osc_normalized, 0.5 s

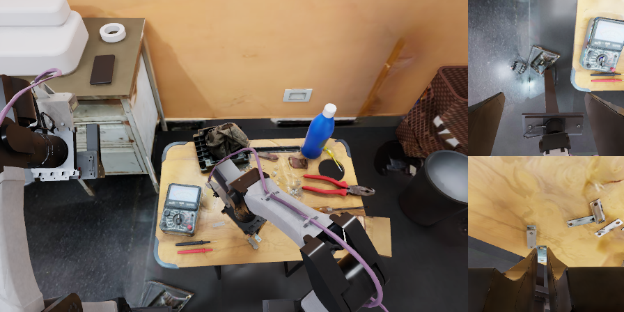R 209 -98 45, 1 0 -100, 64 -77 1, 9. L 278 266 304, 46 -3 -89, -1 -100 3, 87. Camera -7 -30 847, 49 -3 -87, -5 -100 1

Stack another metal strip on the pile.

[-0.024, 0.000, -0.079, -0.022, 0.031, -0.005, 1.00, 0.000, 0.000, 0.000, 0.000, 0.000, 0.000, -1.00]
